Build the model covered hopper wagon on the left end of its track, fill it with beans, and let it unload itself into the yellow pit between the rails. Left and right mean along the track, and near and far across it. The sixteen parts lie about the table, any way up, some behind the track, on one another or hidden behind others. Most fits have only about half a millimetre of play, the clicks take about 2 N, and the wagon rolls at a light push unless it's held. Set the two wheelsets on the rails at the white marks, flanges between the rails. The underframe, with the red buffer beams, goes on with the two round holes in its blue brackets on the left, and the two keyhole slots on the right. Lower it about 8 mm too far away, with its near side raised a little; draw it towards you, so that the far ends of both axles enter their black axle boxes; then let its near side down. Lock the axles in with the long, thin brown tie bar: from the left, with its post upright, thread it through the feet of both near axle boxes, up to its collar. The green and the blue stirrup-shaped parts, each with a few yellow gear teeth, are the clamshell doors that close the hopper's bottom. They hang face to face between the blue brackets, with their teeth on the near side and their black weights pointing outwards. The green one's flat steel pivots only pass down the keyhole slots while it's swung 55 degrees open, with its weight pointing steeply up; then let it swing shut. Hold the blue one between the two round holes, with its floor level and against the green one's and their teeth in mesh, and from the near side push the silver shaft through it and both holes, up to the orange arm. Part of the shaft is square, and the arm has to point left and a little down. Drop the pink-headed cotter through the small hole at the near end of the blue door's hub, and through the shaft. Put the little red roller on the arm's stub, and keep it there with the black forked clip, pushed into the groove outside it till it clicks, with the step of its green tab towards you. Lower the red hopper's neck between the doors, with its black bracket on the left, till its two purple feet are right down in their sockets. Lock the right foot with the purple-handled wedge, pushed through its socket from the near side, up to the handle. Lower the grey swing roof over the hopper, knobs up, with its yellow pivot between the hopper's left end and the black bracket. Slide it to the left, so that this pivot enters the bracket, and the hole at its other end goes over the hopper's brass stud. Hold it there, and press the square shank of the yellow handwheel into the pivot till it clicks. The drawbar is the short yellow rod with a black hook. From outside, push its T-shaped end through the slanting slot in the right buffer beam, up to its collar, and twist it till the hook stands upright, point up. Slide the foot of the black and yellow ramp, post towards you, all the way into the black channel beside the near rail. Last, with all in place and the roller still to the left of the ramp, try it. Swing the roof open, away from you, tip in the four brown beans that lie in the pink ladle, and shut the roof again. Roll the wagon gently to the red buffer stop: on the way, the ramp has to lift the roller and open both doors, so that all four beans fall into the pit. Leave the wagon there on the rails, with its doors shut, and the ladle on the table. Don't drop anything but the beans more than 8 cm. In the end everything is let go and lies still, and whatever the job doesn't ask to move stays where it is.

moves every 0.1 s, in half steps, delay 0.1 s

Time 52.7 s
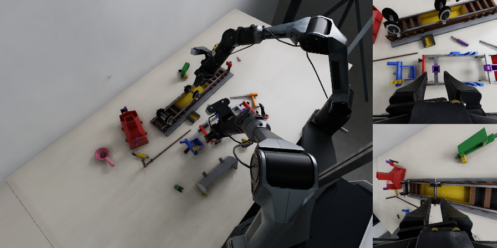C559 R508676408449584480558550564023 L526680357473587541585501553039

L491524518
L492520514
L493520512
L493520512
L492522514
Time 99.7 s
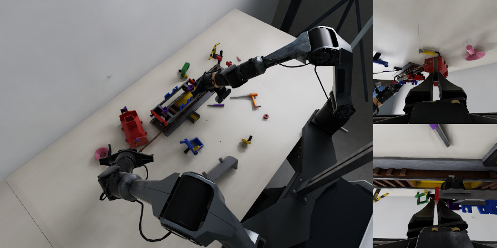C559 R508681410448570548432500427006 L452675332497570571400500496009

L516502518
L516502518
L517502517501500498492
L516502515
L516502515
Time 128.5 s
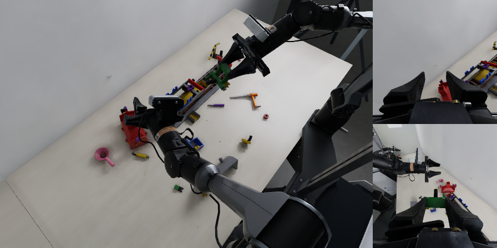C559 R523611363419546464464509593044 L471623348454516587579552532050

L560470517495530545500
L562470516495530545500
L563472514496530543500
L566474514496530543500
L567478512496530543500
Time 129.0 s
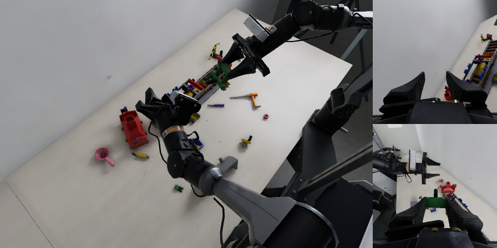C559 R523611363419546464464509593044 L480619350467510594565575515050

L568480511498532542500
L571482508498532542500
L572484506498532542500
L572488503499532543500
L573490502500532541500
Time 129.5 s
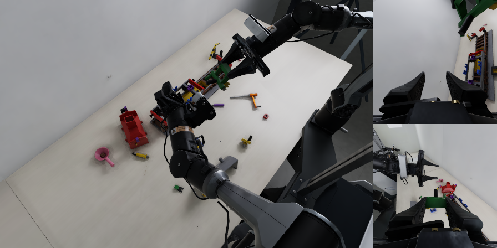C559 R523611363419546464464509593044 L491617351483507598542591500050

L575492499499532540500
L577494497499532540500
L573496495500532538500
L566498494501530531500
L558498495500526526500
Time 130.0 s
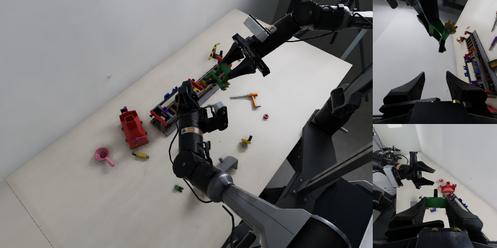C559 R523611363419546464464509593044 L502617350501507600515599493050

L541498497502518514500
L535498497503516512500
L534498496503514510500
L534498496501514511500
L534498496501514511500
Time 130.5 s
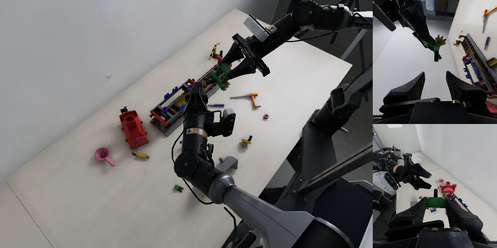C559 R523611363419546464464509593044 L507617349508509599503600491050

L534498496503516510500
L534498496503516510500
L531498497502514507500
L522498497502510504500
L517496498502506501500
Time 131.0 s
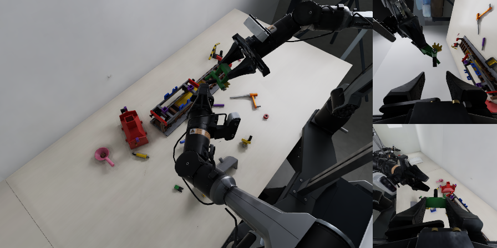C559 R523611363419546464464509593044 L510618348513510599496599491050

L516496500
L516496500501506498500
L513496500
L510496500
L507496501
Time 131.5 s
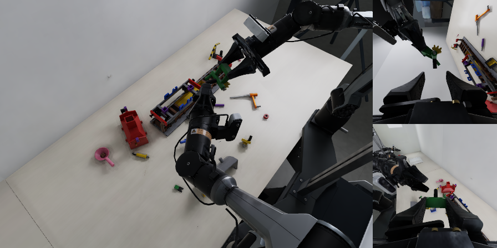C559 R523611363419546464464509593044 L512618348515510598495599491050

L504498501
hold
hold
hold
hold
L500500513501498498476
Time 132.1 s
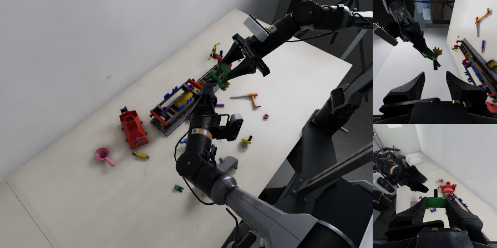C559 R523611363419546464464509593044 L512617348516509598496600491050

L503502525501498498476
L501504537500496500487
L493506541498494499500
L488506531498492499500
L489506527498494499500
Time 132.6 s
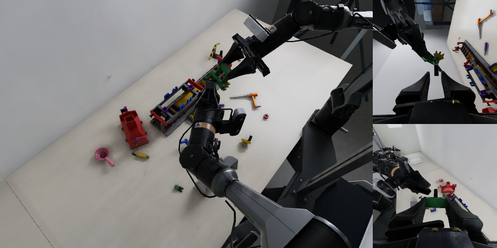C559 R523611363419546464464509593044 L515617353517509598496600492027

L490506525
L490506525
L490506525
L488506524
L490504522
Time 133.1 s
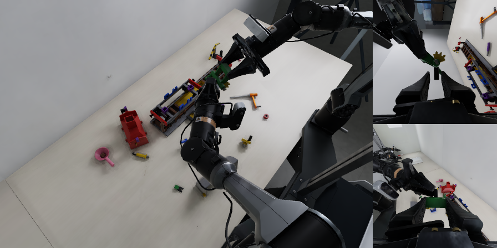C559 R523611363419546464464509593044 L516618357517509598497600492027

L491506521
L490506515
L488506511
L487504507
L487504507
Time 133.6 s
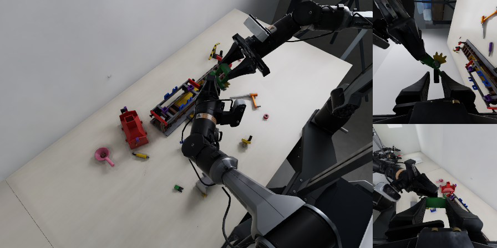C559 R523611363419546464464509593044 L516618359517509598496600492027

L488504506
L488504506
L489504504
L493502502
L496502502
hold
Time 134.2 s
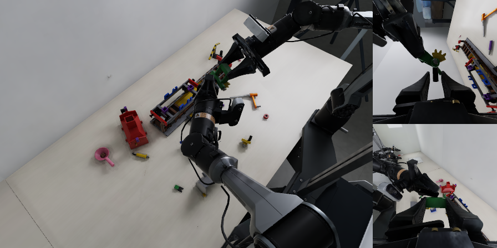C559 R523611363419546464464509593044 L515619360515509598497600491027

hold
hold
hold
L500498500502500501474
L500498500502500501474
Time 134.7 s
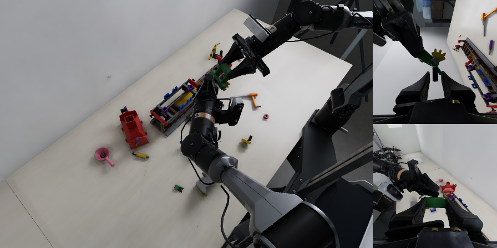C559 R523611363419546464464509593044 L514619360515509598496600491013

L500500500500500500487
L501500498500500500489
L501500498500500500489
L500500500500500500489
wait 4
R500500500500500500514
R500500500500500500514
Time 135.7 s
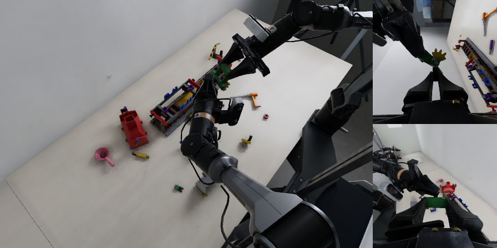C559 R523611363419546464464510593044 L514619360515509598496600491012

R500500500500500500512
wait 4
R509494507
R519490515
R526486516
R530482517
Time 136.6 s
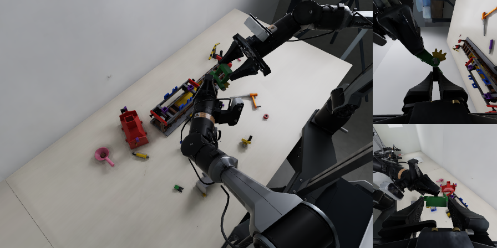C559 R524611364420547463464510593056 L514619360515509598496600491012

R528484512
R525486510
R522490510
R521490512
R521490512
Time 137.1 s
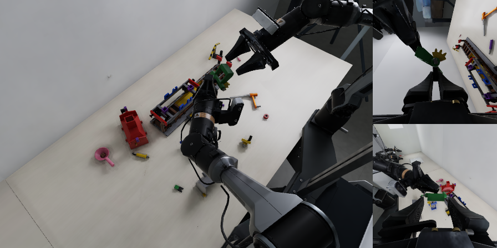C559 R528608366419546463464510593056 L514619360515509598496600491012

R520492511
R515494507
R509498505
R506500505
R506500505
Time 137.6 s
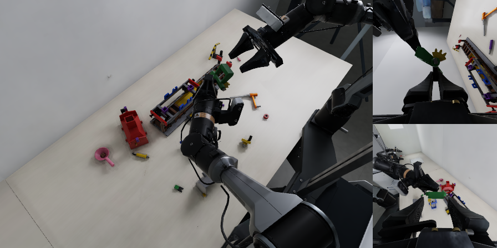C559 R530607367419546463464510593056 L514619360515509598496600491012

R506500505
R505498504
hold
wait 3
R494522521502502497500 L492510517498496512490
R486542543502502494500 L482520532497494520490
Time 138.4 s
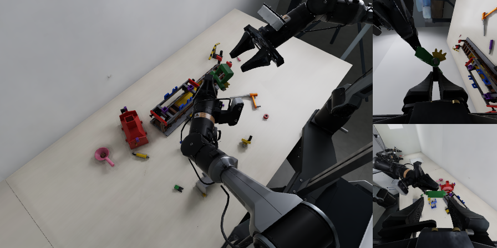C559 R531607367419546464464510593056 L514619360515509598496600491012

R480556553502500491500 L475524541493492528490
R475566557502500488500 L471524543491490531490
R475568557500498487500 L469524545488488531490
R478564554500498490500 L471524543488488531490
R476562555500498490500 L469524542488488531490
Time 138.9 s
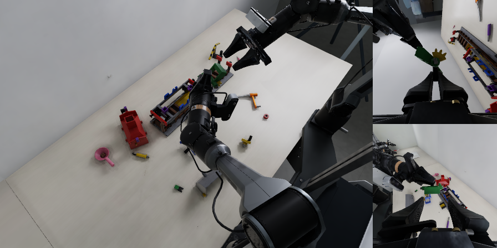C559 R528619380422553466466511594056 L509625369507519598478596483012

R475558557501500493500 L470526540485488532490
R475554554501500493500 L472522539486490530490
R473554556501500493500 L473522537485490532490
R472554557502498494500 L473522537485490532490
R473554556502498494500 L474522536485492532490
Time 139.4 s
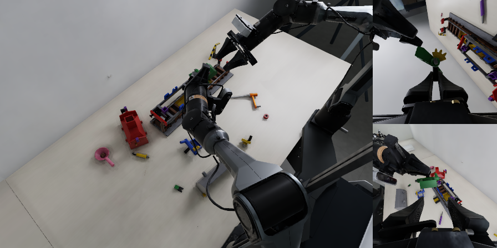C559 R524632392426559467468512594056 L504631377496529596462588472012

R474556558502498491500 L474530533483492530490
R474556558502500491500 L472538532481490531490
R475556557502500491500 L473540530481492531490
R477558558503498493500 L472540529479492532490
R477560561503498493500 L473540527479492532490
